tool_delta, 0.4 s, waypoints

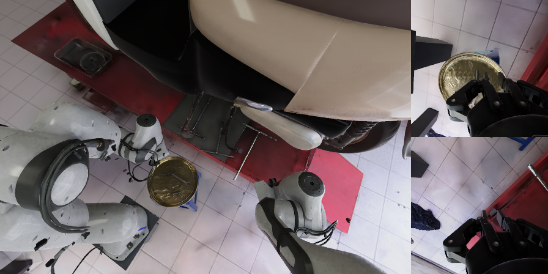R 283 865 88, 0 100 0, -20 0 98, 31. L -239 945 281, -8 99 -14, 21 15 97, 30. Camera 1296, 0 92 39, 100 0 0

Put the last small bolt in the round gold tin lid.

R500500500500500500499 L577550427486496501501
